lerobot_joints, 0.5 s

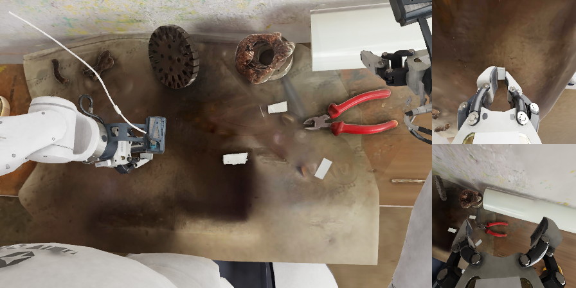R joints -95 -80 116 -118 -60 -33 72, 447 -330 241, 76 24 -60, 29 -96 -1, 126. L joints 46 -50 2 -86 56 -27 -32, 321 153 12, 2 -31 -95, -100 -5 0, 14. Camera 150 -199 850, 22 22 -95, 5 -97 -22
{"right_j1.pos": -94.7, "right_j2.pos": -79.7, "right_j3.pos": 116.3, "right_j4.pos": -118.2, "right_j5.pos": -59.7, "right_j6.pos": -32.6, "right_j7.pos": 72.2, "right_grip.pos": 100, "left_j1.pos": 46.4, "left_j2.pos": -49.7, "left_j3.pos": 2.1, "left_j4.pos": -85.6, "left_j5.pos": 55.9, "left_j6.pos": -26.7, "left_j7.pos": -32.4, "left_grip.pos": 11}

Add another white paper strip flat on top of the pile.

{"right_j1.pos": -94.7, "right_j2.pos": -79.7, "right_j3.pos": 116.3, "right_j4.pos": -118.2, "right_j5.pos": -59.7, "right_j6.pos": -32.6, "right_j7.pos": 72.2, "right_grip.pos": 100, "left_j1.pos": 44.6, "left_j2.pos": -51.5, "left_j3.pos": 0.5, "left_j4.pos": -91.9, "left_j5.pos": 50.5, "left_j6.pos": -24.1, "left_j7.pos": -41.4, "left_grip.pos": 7}
